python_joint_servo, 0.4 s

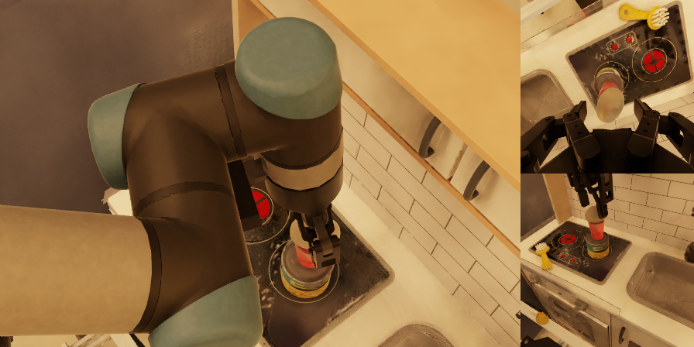R joints -205 -101 133 -130 -90 -183, 401 -37 144, 11 -5 -99, 37 93 0, 66. Camera 156 -264 814, 31 40 -86, 79 -61 0
arm.servo_j([-3.576, -1.759, 2.329, -2.261, -1.566, -3.196])
arm.gripper.move(0.066)

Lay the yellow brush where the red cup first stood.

arm.servo_j([-3.578, -1.830, 2.317, -2.179, -1.565, -3.198])
